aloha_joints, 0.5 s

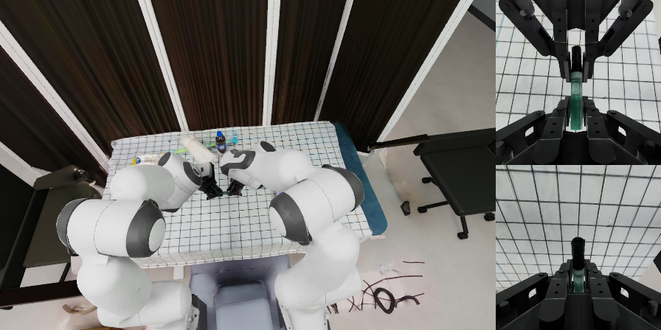R joints 5 7 16 -139 50 145 23, 456 -5 129, -2 49 -87, -100 -3 0, 16. L joints -1 4 -16 -142 -52 145 70, 454 49 131, 1 -50 -87, -100 -4 1, 15. Camera -135 -48 1167, 57 -4 -82, -10 -99 -2
[-0.015, 0.078, -0.272, -2.478, -0.905, 2.523, 1.219, 0.18, 0.088, 0.126, 0.288, -2.419, 0.871, 2.538, 0.393, 0.18]

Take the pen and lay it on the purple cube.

[-0.013, 0.077, -0.271, -2.474, -0.896, 2.516, 1.221, 0.59, 0.088, 0.128, 0.290, -2.417, 0.871, 2.539, 0.395, 0.00]
